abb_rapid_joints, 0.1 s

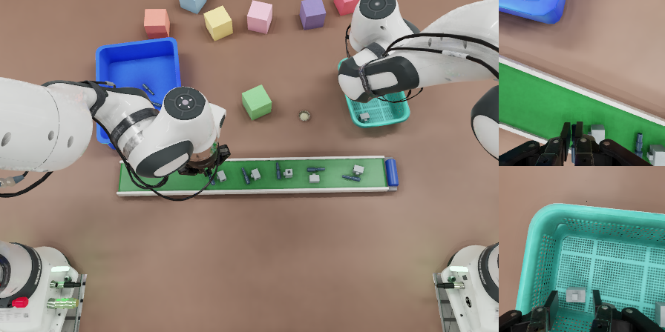R joints 52 29 -25 -123 1 154 102, 532 -285 44, 15 -13 -98, -94 -31 -10, 40. L joints -73 12 13 -142 -6 154 -77, 253 122 66, -1 0 -100, 39 -92 0, 7. Camera -86 0 1038, 34 2 -94, 0 -100 -2
T_ROB_R: MoveAbsJ [51.6,28.7,-24.8,-123.4,1.0,153.7,102.0], vmax, fine, tool0;
T_ROB_R: g_MoveTo 39.7;
T_ROB_L: MoveAbsJ [-72.8,12.0,13.1,-141.6,-5.8,153.6,-77.4], vmax, fine, tool0;
T_ROB_L: g_MoveTo 7.4;

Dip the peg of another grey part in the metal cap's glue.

T_ROB_R: MoveAbsJ [50.9,31.0,-24.0,-122.1,1.9,154.6,102.6], vmax, fine, tool0;
T_ROB_R: g_MoveTo 39.4;
T_ROB_L: MoveAbsJ [-71.9,14.3,12.9,-140.6,-7.1,154.7,-76.5], vmax, fine, tool0;
T_ROB_L: g_MoveTo 0.0;
